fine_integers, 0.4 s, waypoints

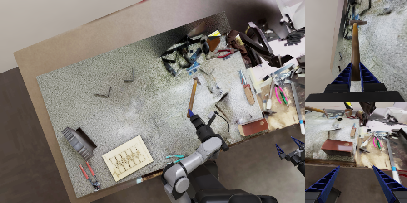R 339 -424 126, 75 29 -59, 38 -92 3, 103. L 553 160 166, 72 25 -65, -46 -53 -71, 24. Camera 568 389 1479, 4 0 -100, -4 -100 0
33872,-42438,12555,-26256,-5377,-13348,10340,55290,16007,16625,-21882,10361,-7922,2398

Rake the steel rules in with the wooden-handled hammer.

33872,-42438,12555,-26256,-5377,-13348,10340,60754,13399,20384,-16361,14766,-8109,0
